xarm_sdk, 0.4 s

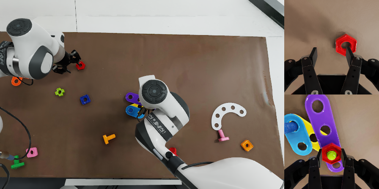R 532 -36 52, 2 -2 -100, 84 -54 2, 44. L 715 365 40, 0 0 -100, 67 -74 0, 59. Camera 459 14 760, 15 -2 -99, 0 -100 2
right.set_servo_cartesian([531.8, -36.3, 51.6, 178.6, 0.1, 57.2])
right.set_gripper_position(428)
left.set_servo_cartesian([715.3, 365.1, 39.9, -179.8, 0.0, 42.5])
left.set_gripper_position(577)

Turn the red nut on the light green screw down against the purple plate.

right.set_servo_cartesian([526.5, -38.4, 48.4, 179.5, -0.2, -1.3])
right.set_gripper_position(46)
left.set_servo_cartesian([715.2, 365.0, 39.9, -179.8, 0.0, 42.5])
left.set_gripper_position(576)
